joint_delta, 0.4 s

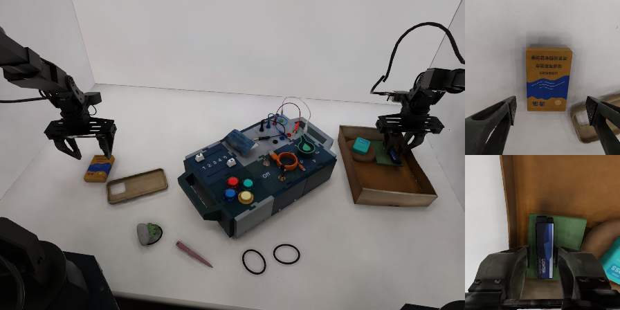R joints -10 47 -18 -1 61 -16, 516 -376 26, -2 0 -100, -10 99 0, 29. L joints 20 23 25 0 42 10, 352 412 62, -1 -1 -100, 12 -99 1, 69. Camera -95 -9 586, 68 10 -72, 14 -99 0

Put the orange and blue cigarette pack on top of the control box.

R504498497503493496499 L500563495502444499501
